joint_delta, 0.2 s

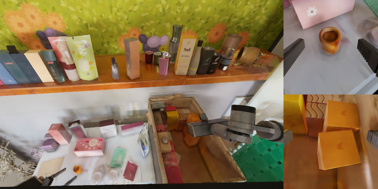R joints -32 54 15 -127 23 99 70, 523 -295 181, 68 -6 -73, 7 -99 15, 92. L joints 120 106 -108 -126 -42 62 62, 326 339 66, 71 -38 -59, -47 -88 0, 66. Torso joints 656. Base. Head 0 41. Camera 143 -1 724, 75 -1 -67, -2 -100 0

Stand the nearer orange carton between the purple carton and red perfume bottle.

R496500498506495492499499 L500500500500500500500501 B500500500 E500499
